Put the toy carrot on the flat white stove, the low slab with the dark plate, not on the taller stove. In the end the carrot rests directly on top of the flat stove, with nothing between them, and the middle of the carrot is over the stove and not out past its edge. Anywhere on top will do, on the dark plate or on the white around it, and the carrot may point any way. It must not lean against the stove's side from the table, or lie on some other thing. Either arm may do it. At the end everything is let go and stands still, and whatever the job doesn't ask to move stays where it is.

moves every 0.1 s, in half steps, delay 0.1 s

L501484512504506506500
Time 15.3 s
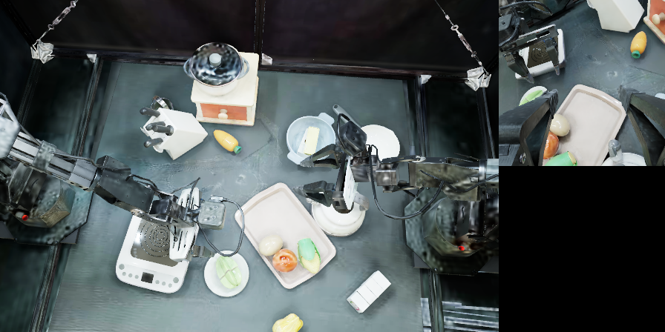C569 R523702321412544514531532590063 L480736295556581484510512599063

L501470522511512511500
L510448540515518517500
L519430551517522517500
L519434565519524519500
L522442569519524519500
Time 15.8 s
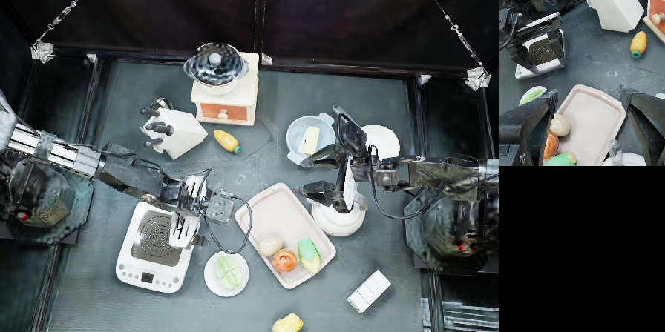C569 R523702321412544514531532590063 L479732303541590487523504597063

L522456575519524521500
L520472579521526523500
L520482583521526523500
L518486583521526523500
L518486583523526523500
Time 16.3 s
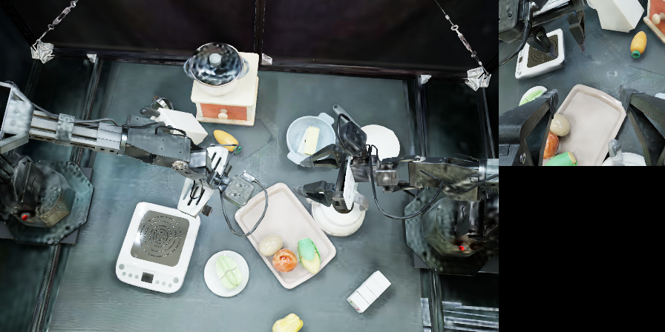C569 R523702321412544514531532590063 L481726319521598495544496590063

L520486581523526523500
L518486583523526523500
L520486585523526521500
L518490585523524521500
L518494581521524521500
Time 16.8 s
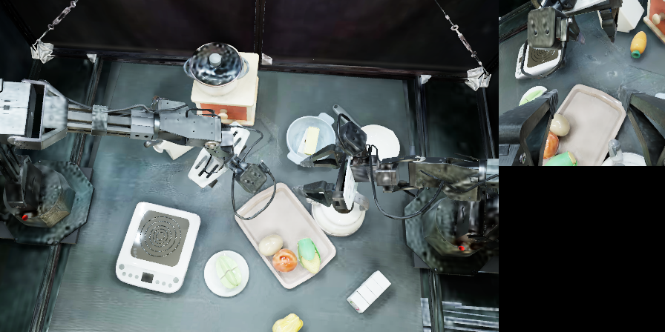C569 R523702321412544514531532590063 L484727337501600509564492577063

L515492555515516513500
L514494547514512509500
L516496543514512509500
L514498543513514509500
L514494539510512507500
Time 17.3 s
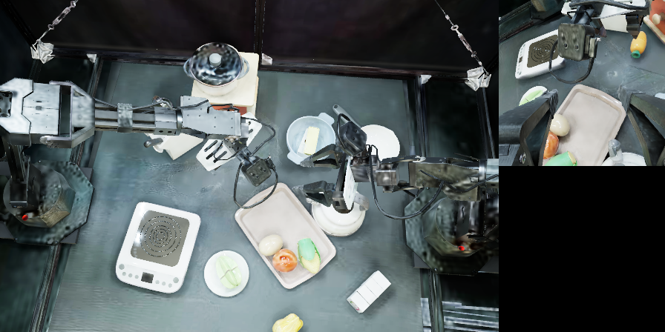C569 R523702321412544514531532590063 L485730348489597521575494566063

L511488525508506502500
L511490521506504500500
L511492517506504500500
L513492521506504500500
L511490521506504500500
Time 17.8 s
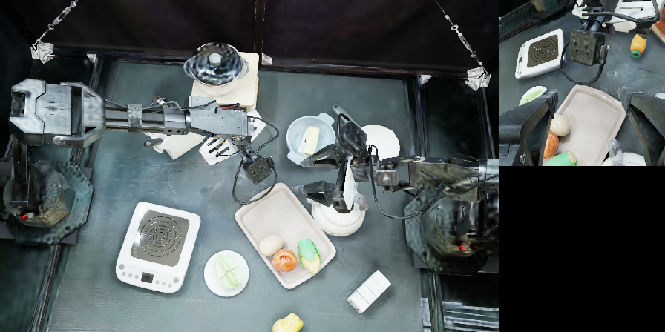C569 R523702321412544514531532590063 L486731353486595526579495561063

L511490521506504500500
L511490521506504500500
L511488517
L509486512
L510482507
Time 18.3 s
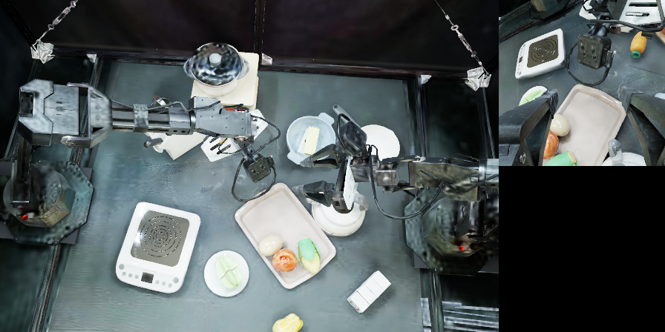C569 R523702321412544514531532590063 L486733356484594529581496559063

L510482505
L508484504
L508484506
L508484506
L508482506
L508484504
L508484504
L508484504
L508484504
L510482505
L508482506
L508484506
L510482505
L508484506
L508484504
L510482505
L508482506
L508482506
L508484506
L508484506
L508482506
L508482506
L508484504
L508486504
L506486502
L506488502
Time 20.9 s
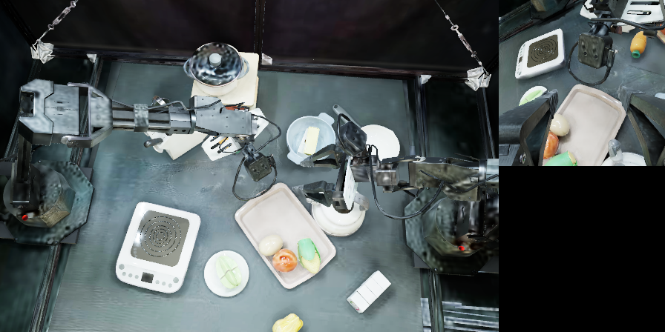C569 R523702321412544514531532590063 L487732356484594529581495559063

L506486502
L500504508
L497522514
L491536518
L487548519
L487552515
L487552511
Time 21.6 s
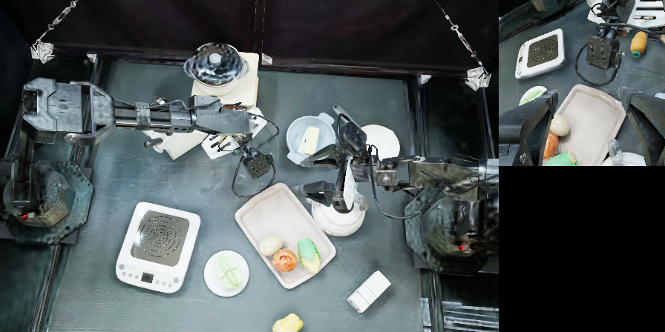C569 R523702321412544514531532590063 L486738360486594530581494558063

L490540507
L492528504
L492516502500498502460
L492510500500498502460
L494506500500498502460
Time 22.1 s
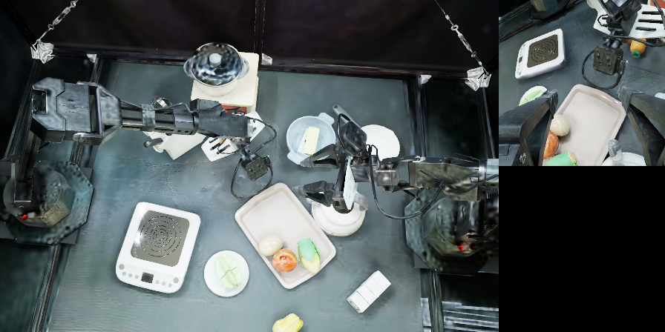C569 R523702321412544514531532590063 L486744361486594530581494558042

L494504500500498502467
L494502500500498500468
L494504500500498500468
L494504500500498502468
L494492494
L496476492
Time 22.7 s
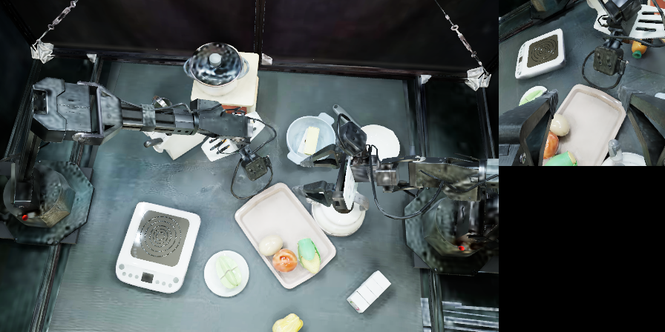C569 R523702321412544514531532590063 L485744361485594530581494558032

L499456486
L507438484
L511426477
L515422473502502492490
L514422467500502492490
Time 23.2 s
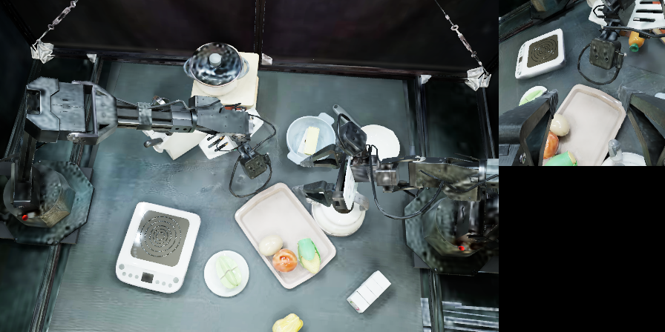C569 R523702321412544514531532590063 L484738360482594530580497560032

L512422467500502494490
L511442475500502494490
L509462484500502494490
L507476490502502494490
L508478494
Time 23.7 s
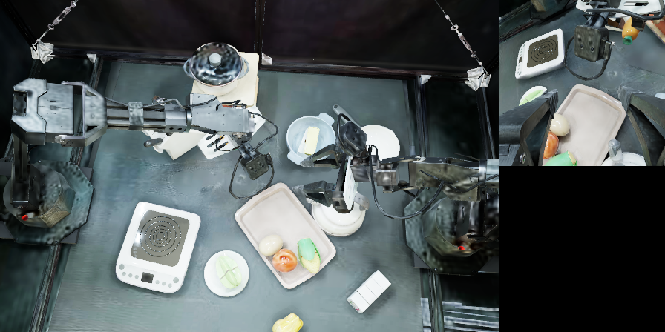C569 R523702321412544514531532590063 L484730356482594529580497560032

L508478492
L508478492
L508478492
L508480492
L508484492
L504490498
L502494500
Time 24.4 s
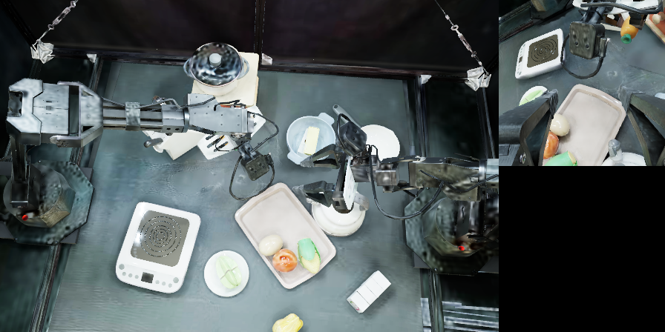C569 R523702321412544514531532590063 L485728355484594530581495559032

L504496500
L502496502
hold
L502496500
L502496502
L502496500
L502496500
L504496500
L502496500
L502496500
L504496500
L502496502
L502496502
L502496502
L501494482
L500492460500500500490
L499490434
L494494416498502502490
L491496438
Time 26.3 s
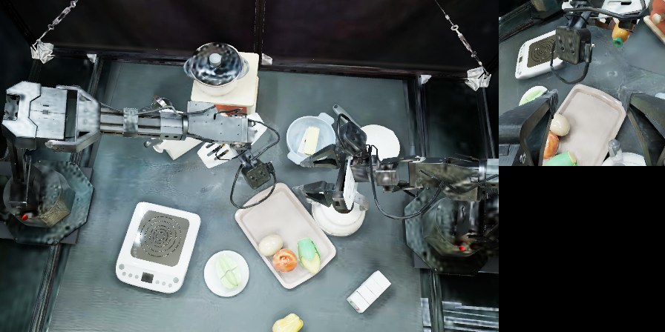C569 R523702321412544514531532590063 L486726348485594530581494559032

L487500439496502504490
L481500435
L481502435
L476502427
L468504424498500506490
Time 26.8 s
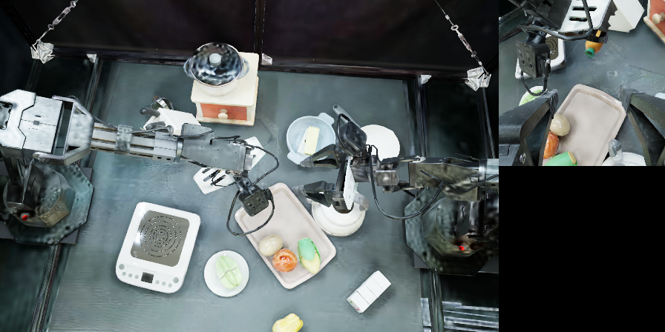C569 R523702321412544514531532590063 L484724333485595529581495558032

L468504432
L461504434
L451504436
L451506442
L445506447498502504490
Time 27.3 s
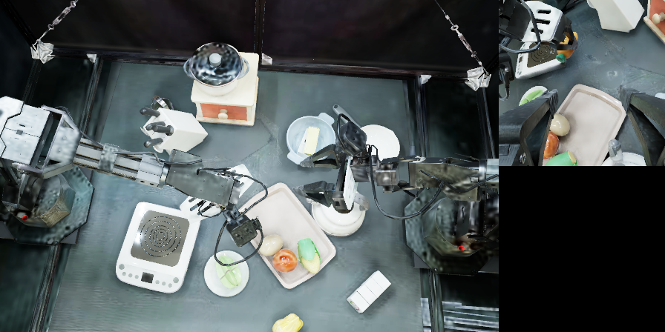C569 R523702321412544514531532590063 L478724318484594528581496558032

L435508449498500506490
L440508455
L434508459
L426510460498502506490
L430510466
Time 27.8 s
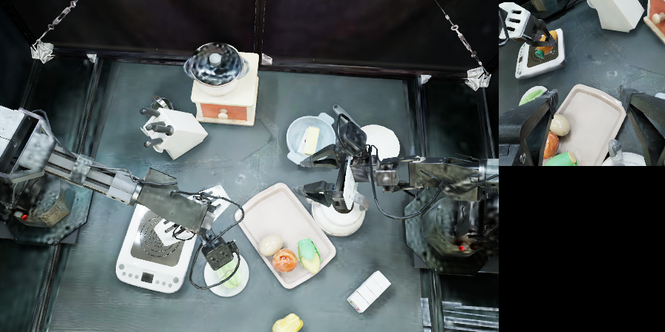C569 R523702321412544514531532590063 L466723308483595528581498558032

L430520466
L426532468
L432534471
L451544483500500506490
L468552492500500506490
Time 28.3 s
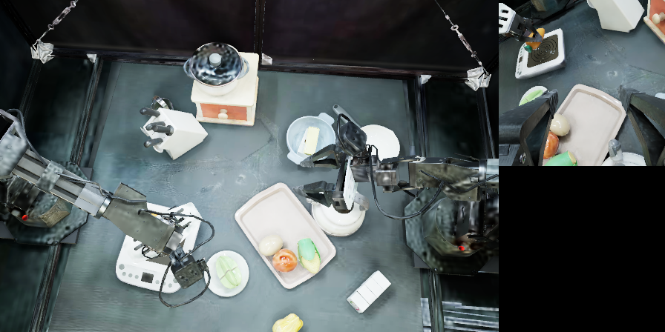C569 R523702321412544514531532590063 L453726300483595527582499557032

L476554497500498506490
L478548499500500508490
L482546501502500508490
L484544503502500508490
L486540505502500508490
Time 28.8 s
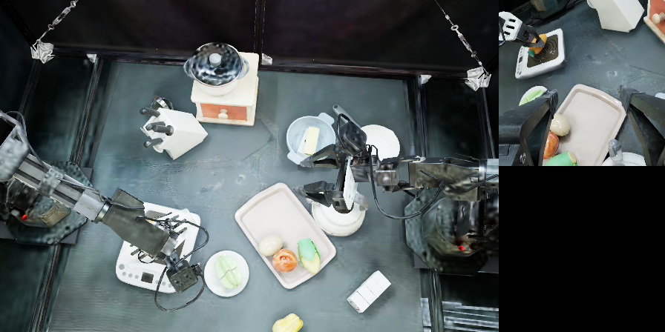C569 R523702321412544514531532590063 L450733299484595525582499557032

L484538505502498508490
L484538505504500508490
L484532507504500508490
L486530505504498508490
L484532505502498508490
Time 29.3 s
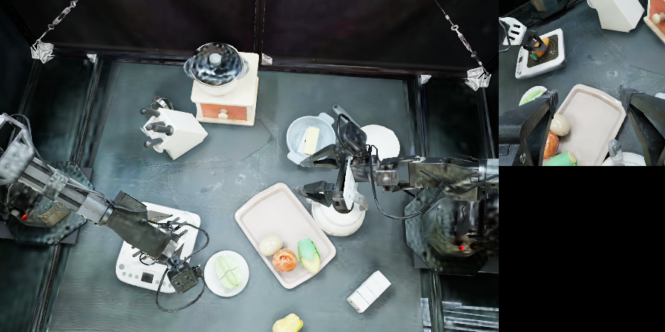C569 R523702321412544514531532590063 L450736298484595525582499557032

L484532507502500508490
L484530505502500508490
L486530505502500508490
L488530505502500508490
L486530507502500508490
L486530505502500508490
L484530505502500508490
L484530505502500508490
L486530505502500508532
L486530507503500510532
L484528505502500508526
L484522507504498508506
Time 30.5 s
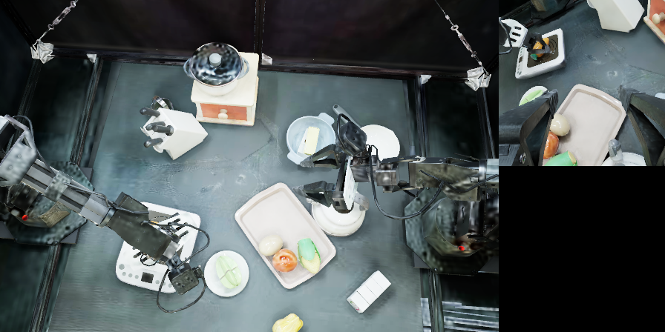C569 R523702321412544514531532590063 L450737298484595525582499557059

L484520507504500508500
L486520507502500508500
L484520507502500508500
L486504503502500508500
L488490503504500508500
L496462496502500508500
L505436486
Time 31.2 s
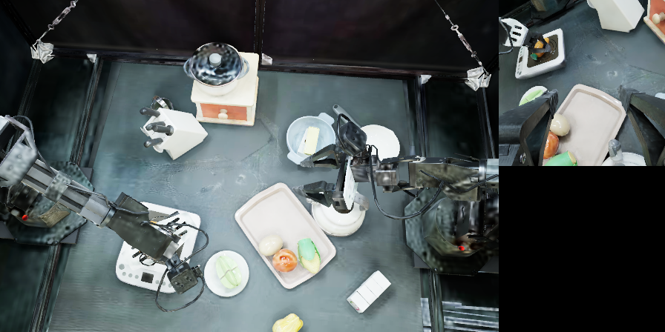C569 R523702321412544514531532590063 L449736298481595526582500558062

L496418492
L484410499
L461416518
L444426533
L440446537
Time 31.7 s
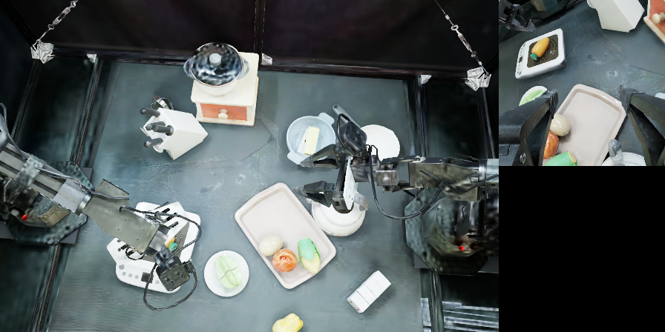C569 R523702321412544514531532590063 L446717299482595526582500557062

L440462539
L459486526504500508500
L479502517504498508500
L491512511502498506500
L494514508502498506500
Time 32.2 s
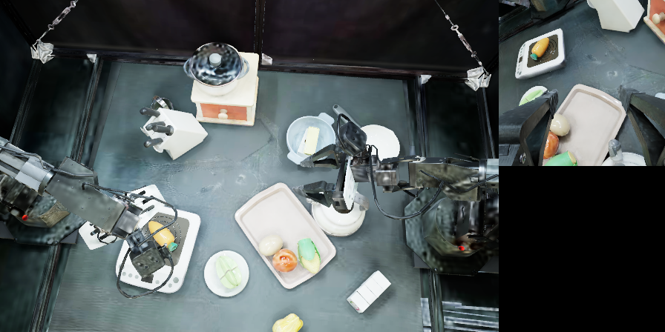C569 R523702321412544514531532590063 L439708303483595525582499557062

L494514508502498506500
L494514508502498508500
L494514508504498508500
L494516506502498506500
L496514506502498506500
L494516508502498508500
L496514506502498506500
L494514506502498506500
L494514506502498506500
L494514506502498506500
L494516506502500506500
L496514506502500508500
L496514506502498506500
L496514506502498506500
L496514506502498506500
L496514506502498506500
L494514506502498508500
L496514504502498506500
L498512504
L498510502
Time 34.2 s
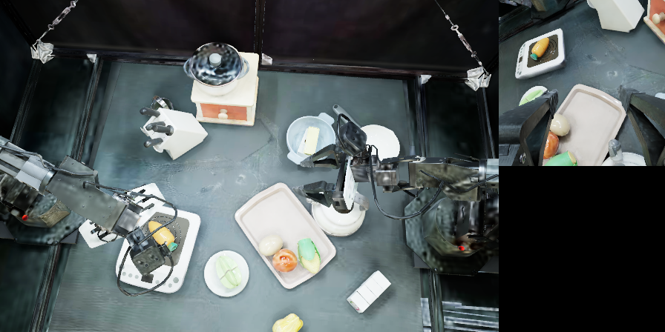C569 R523702321412544514531532590063 L438709304482595526582500557062

L498508502
L498510502
L496510502
L496510502
L498508500
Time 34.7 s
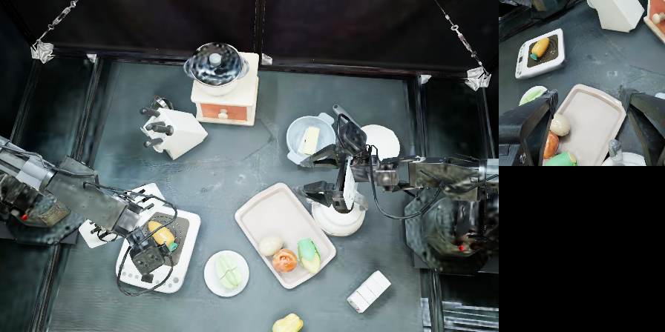C569 R523702321412544514531532590063 L438709304482595526582500557062

L498508500
L498508502
L500508500
L498508502
L500508500
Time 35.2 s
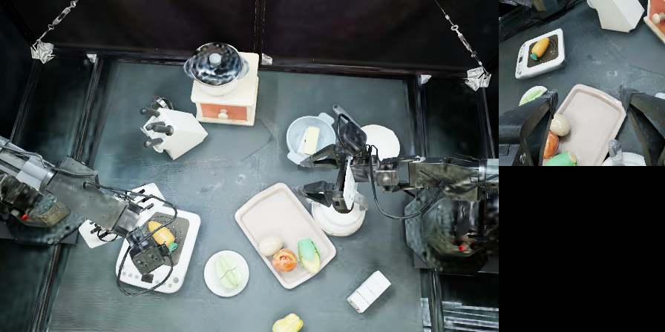C569 R523702321412544514531532590063 L438709304482595526582500557062

L498508500
L498508500
done
